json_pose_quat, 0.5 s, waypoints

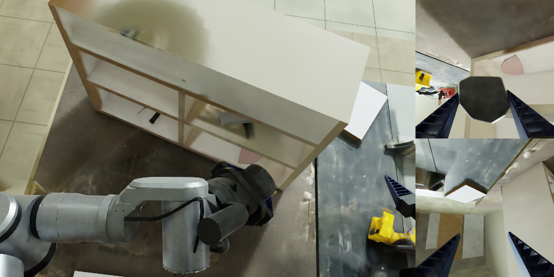R 462 -367 203, 73 27 -63, -34 94 0, 78. L 426 -83 127, 44 -44 -78, 68 73 -3, 75. Camera 195 45 829, 42 -2 -91, 11 -99 8
{"right": {"position": [0.462, -0.367, 0.203], "rotation": [0.423, -0.157, 0.889, 0.076], "gripper": 0.078}, "left": {"position": [0.426, -0.083, 0.127], "rotation": [0.305, 0.340, 0.879, -0.135], "gripper": 0.075}}

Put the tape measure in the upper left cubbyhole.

{"right": {"position": [0.462, -0.366, 0.203]}, "left": {"position": [0.498, 0.096, 0.173], "rotation": [0.344, 0.210, 0.911, -0.082], "gripper": 0.034}}
